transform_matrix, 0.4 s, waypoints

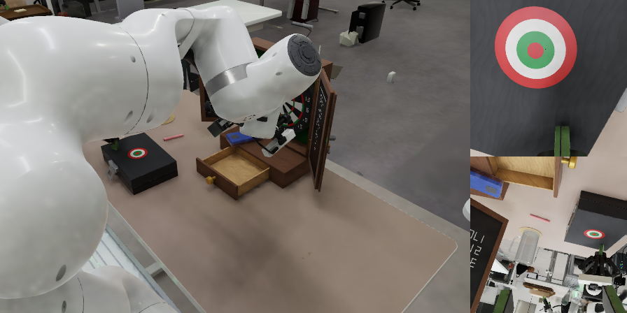R 401 -114 287, 13 71 -69, -96 -7 -26, 72. L 274 282 72, -1 0 -100, -93 -37 1, 0. Camera -81 -697 720, 54 61 -58, 75 -66 0
right matrix: 0.234 -0.963 0.132 0.401 -0.696 -0.071 0.714 -0.114 -0.679 -0.259 -0.687 0.287; gripper: 0.072
left matrix: 0.368 -0.930 -0.006 0.274 -0.930 -0.368 0.001 0.282 -0.003 0.005 -1.000 0.072; gripper: 0.000

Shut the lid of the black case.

right matrix: 0.232 -0.963 0.135 0.402 -0.698 -0.069 0.713 -0.115 -0.677 -0.260 -0.688 0.287
left matrix: 0.485 -0.873 0.051 0.271 -0.875 -0.483 0.032 0.273 -0.004 -0.060 -0.998 0.082
